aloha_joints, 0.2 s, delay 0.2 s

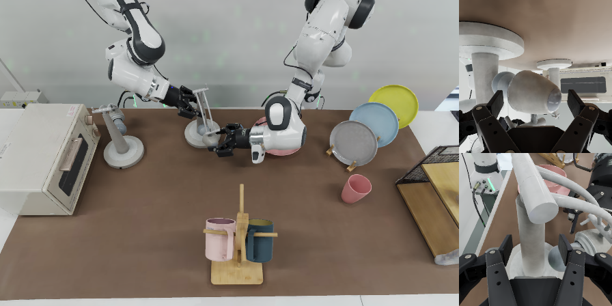R joints 37 -32 -15 -162 66 132 -116, 304 -115 159, -6 82 -56, 100 7 0, 65. L joints -20 17 -17 -121 -82 121 -45, 417 -77 105, -25 -89 -37, 96 -29 4, 87. Camera 1044 -46 887, -59 4 -81, 3 100 3
[-0.353, 0.299, -0.296, -2.114, -1.437, 2.104, -0.787, 0.99, 0.650, -0.564, -0.269, -2.820, 1.149, 2.311, -2.019, 0.75]

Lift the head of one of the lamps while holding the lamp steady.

[-0.351, 0.298, -0.293, -2.114, -1.428, 2.095, -0.788, 0.54, 0.643, -0.578, -0.266, -2.826, 1.139, 2.303, -2.012, 0.29]
